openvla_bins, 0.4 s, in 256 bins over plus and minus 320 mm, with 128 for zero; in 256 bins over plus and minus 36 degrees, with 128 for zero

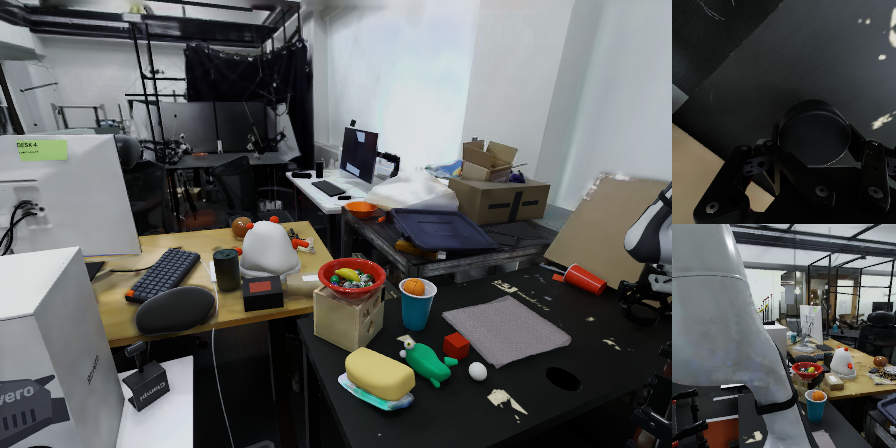R 851 255 907, 4 89 46, -94 -12 31, 71. Camera 597, 0 -94 -35

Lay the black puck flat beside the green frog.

127 121 128 129 128 128 92
